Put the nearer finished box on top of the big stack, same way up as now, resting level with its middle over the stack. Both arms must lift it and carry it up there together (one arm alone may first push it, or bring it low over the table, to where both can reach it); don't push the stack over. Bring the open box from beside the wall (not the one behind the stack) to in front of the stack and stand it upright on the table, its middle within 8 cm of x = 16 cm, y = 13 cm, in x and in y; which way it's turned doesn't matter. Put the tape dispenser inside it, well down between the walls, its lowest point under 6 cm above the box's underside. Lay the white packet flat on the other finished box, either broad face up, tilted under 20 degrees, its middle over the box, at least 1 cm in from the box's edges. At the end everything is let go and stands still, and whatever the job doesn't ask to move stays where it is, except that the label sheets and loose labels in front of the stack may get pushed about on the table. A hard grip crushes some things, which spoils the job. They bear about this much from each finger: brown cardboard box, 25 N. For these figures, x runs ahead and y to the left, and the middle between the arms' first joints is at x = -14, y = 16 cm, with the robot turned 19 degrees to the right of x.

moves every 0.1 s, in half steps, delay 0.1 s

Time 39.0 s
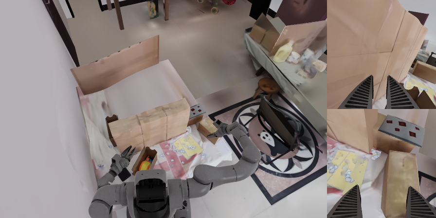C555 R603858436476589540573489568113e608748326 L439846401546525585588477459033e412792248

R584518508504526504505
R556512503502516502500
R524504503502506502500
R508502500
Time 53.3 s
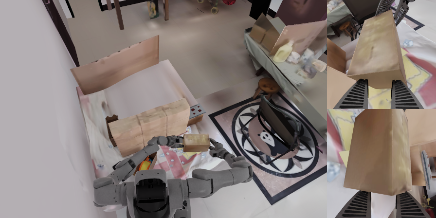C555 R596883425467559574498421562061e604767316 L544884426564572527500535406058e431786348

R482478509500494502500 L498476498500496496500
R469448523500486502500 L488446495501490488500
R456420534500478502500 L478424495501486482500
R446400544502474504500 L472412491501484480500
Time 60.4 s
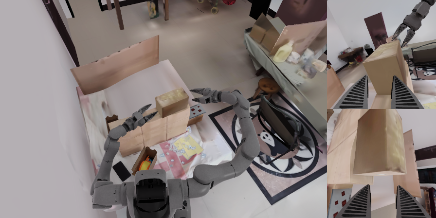C555 R552771468441560554474422557062e603742343 L483774443568520571562536430059e392794315

R498492500e498510500 L498504500
R496512496
R498506498
hold
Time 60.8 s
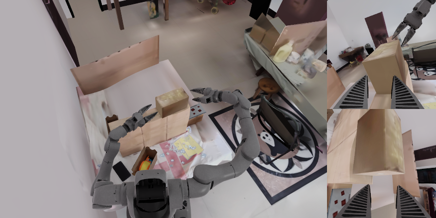C555 R552770468441559555475422557062e603743343 L483775443567521571562536431059e392795315

hold
hold
hold
hold
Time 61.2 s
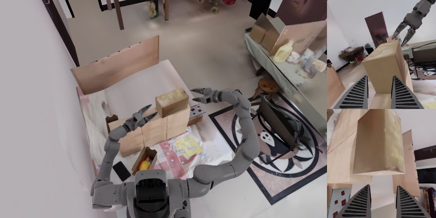C555 R552770468441559555475422557062e603743343 L483775443567521571562536431059e392795314

hold
hold
hold
hold
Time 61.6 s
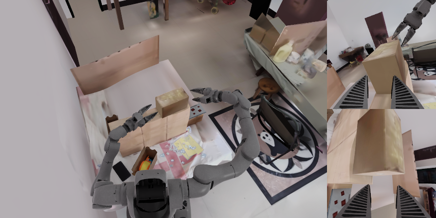C555 R552770468440559555475422557062e603743343 L483775443567521571562536431059e392795314

hold
hold
hold
hold
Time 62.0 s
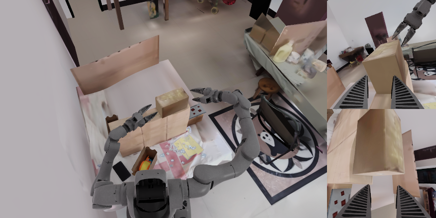C555 R552770468440559555475422557062e603743343 L483775443567521571562536431059e392795314

done
